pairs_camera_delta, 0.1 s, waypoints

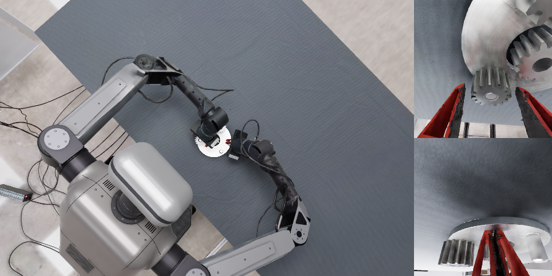R 79 14 1283, -43 -11 89, -32 95 -4, 0. L -24 8 1268, -22 27 94, 75 66 -2, 53. Camera 1303, 1 -4 -100

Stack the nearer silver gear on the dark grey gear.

R: position x=-2 y=+3 z=+10 rotation rx=-0.5 ry=+0.3 rz=+0.0 | L: position x=+0 y=+1 z=+5 rotation rx=-0.3 ry=+0.0 rz=+0.0 grip=-6
